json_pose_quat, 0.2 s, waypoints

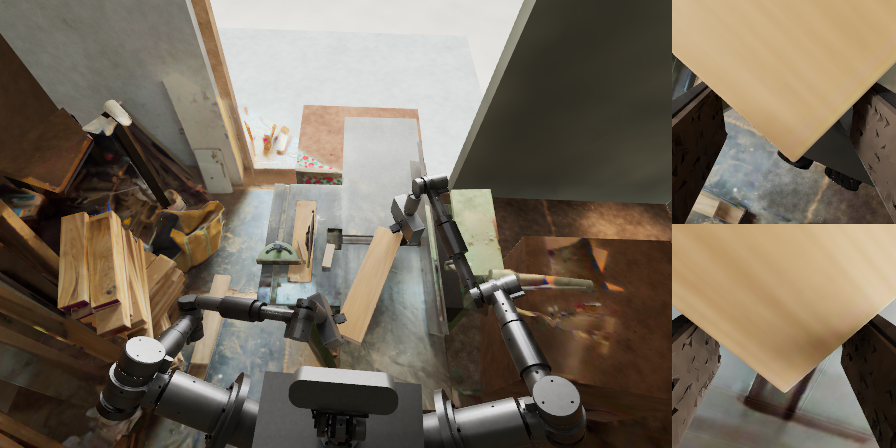R 630 -189 75, 0 2 -100, 91 42 1, 48. L 266 26 71, 9 -25 -96, -91 -41 2, 50. Camera -92 12 1253, 54 3 -84, 7 -100 1
{"right": {"position": [0.630, -0.189, 0.075], "rotation": [0.008, -0.540, -0.842, -0.008], "gripper": 0.048}, "left": {"position": [0.266, 0.026, 0.071], "rotation": [0.082, 0.834, -0.535, 0.109], "gripper": 0.050}}

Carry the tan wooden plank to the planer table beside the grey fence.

{"right": {"position": [0.632, -0.189, 0.074], "rotation": [0.006, -0.522, -0.853, -0.004], "gripper": 0.042}, "left": {"position": [0.265, 0.011, 0.072], "rotation": [0.083, 0.843, -0.519, 0.113], "gripper": 0.044}}
